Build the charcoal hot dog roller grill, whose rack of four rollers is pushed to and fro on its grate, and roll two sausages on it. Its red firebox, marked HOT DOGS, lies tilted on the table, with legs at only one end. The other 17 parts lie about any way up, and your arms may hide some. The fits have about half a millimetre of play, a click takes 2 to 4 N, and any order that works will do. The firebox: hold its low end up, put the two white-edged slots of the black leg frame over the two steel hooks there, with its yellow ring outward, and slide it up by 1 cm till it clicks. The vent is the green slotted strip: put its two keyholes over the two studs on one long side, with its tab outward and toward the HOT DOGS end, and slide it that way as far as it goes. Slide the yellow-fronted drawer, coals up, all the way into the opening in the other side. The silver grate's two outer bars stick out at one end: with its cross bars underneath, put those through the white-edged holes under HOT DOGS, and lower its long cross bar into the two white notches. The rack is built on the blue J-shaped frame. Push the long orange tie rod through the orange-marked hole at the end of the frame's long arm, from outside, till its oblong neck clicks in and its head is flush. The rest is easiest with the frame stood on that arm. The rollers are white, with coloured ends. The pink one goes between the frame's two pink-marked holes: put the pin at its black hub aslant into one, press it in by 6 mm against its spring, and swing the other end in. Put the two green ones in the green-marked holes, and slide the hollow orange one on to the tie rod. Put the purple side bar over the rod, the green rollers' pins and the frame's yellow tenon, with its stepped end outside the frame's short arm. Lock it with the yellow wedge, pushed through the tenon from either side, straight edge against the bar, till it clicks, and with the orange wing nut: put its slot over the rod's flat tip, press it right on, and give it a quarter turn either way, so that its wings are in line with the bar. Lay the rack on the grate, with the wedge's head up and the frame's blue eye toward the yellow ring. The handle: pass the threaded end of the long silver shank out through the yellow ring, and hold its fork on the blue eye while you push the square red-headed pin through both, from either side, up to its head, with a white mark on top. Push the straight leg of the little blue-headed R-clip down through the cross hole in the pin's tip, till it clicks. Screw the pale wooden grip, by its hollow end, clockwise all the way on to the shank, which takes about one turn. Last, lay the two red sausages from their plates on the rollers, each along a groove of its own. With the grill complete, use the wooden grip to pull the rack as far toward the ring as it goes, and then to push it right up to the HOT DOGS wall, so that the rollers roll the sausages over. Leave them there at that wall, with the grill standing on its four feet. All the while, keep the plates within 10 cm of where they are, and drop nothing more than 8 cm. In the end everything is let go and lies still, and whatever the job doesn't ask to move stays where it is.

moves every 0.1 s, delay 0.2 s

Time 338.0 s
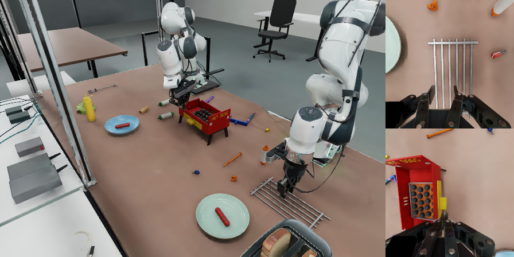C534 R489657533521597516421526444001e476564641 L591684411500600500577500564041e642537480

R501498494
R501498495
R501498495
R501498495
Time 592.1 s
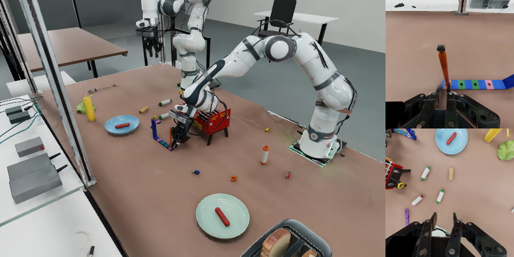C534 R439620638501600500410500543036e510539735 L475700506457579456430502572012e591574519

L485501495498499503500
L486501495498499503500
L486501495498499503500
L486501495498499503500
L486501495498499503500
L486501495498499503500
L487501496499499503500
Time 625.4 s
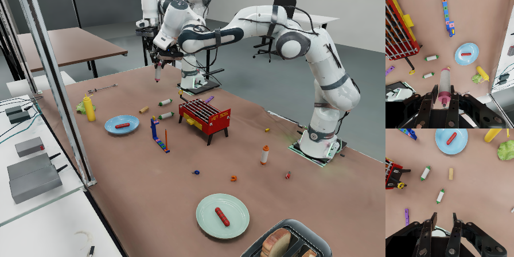C534 R439620638501600500410500543036e510539735 L456608553466585541410484459028e598561504

L481514479507502501490
L480517475507502501490
L482512481507502502490
L482513479507501502490
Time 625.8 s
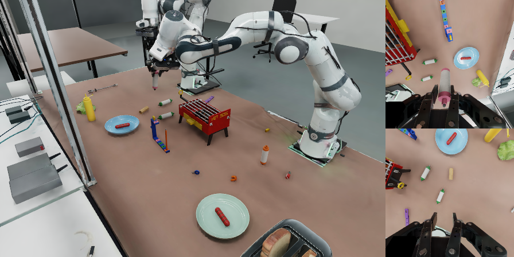C534 R439620638501600500410500543036e510539735 L453616545468584543410487458028e595565501

L482514477507501502490
L482517473508501502490
L483511479507501502490
L483512477507501502490
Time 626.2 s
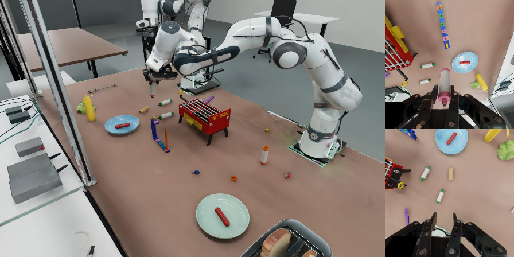C534 R439620638501600500410500543036e510539735 L451624536468583546410490457028e592568497

L483513476508500502490
L483516473508500502490
L485511479508501503490
L485512476508500503490
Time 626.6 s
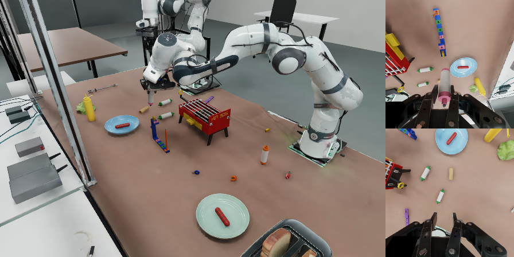C534 R439620638501600500410500543036e510539735 L449631528469582549411492456028e590572493

L485513475508500504490
L484515470508499504490
L486510477507500504490
L486511475508500503490
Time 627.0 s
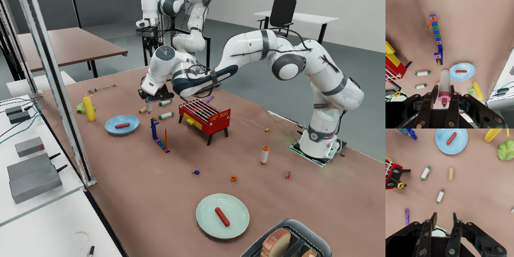C534 R439620638501600500410500543036e510539735 L447639519468579552411494454028e588575489

L486512473508499504490
L486515469509499504490
L488510475508499504490
L488511473508499504490
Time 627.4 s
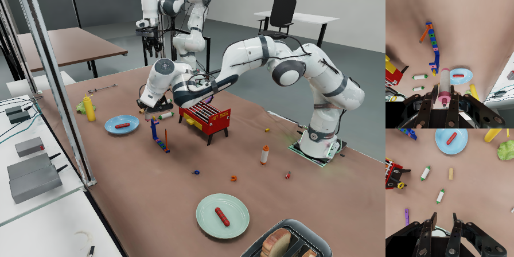C534 R439620638501600500410500543036e510539735 L446646510467577554412496453028e587579484

L488512472508499505490
L489514469509498505490
L491519473510498506490
L494522479510497506490
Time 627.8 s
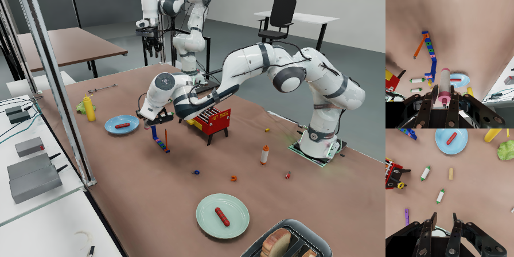C534 R439620638501600500410500543036e510539735 L446653501466575557413498451028e586583479

L500520501509498506490
L507517521507498505490
L510509530505499504490
L517505536503500503490
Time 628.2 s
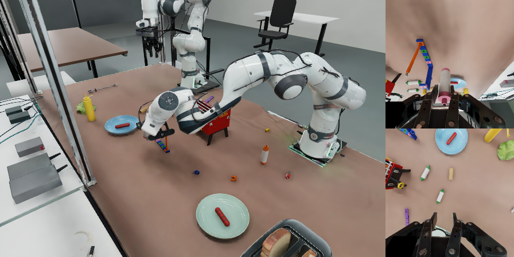C534 R439620638501600500410500543036e510539735 L445662495461569561415499448028e586587475

L524501537
L527500534
L528502530500501501490
L526502525
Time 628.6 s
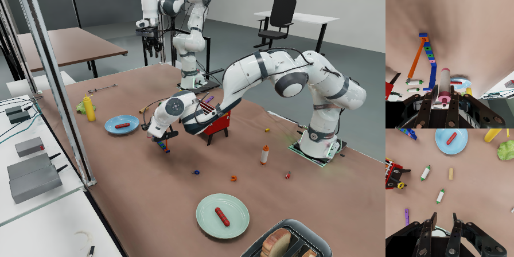C534 R439620638501600500410500543036e510539735 L449668505459567562416499447028e587584476

L522502519499501501490
L515497512
L509497508
L503497506
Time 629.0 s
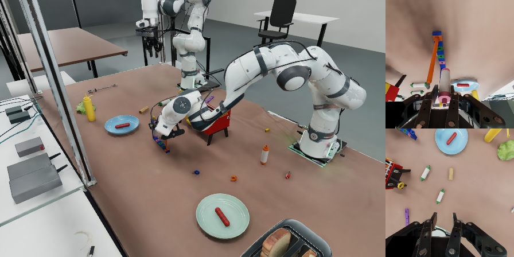C534 R439620638501600500410500543036e510539735 L455673513460568561415499447028e589579477

L500498506
L499498507502501502490
L497496506502501503490
L495496506502501503490
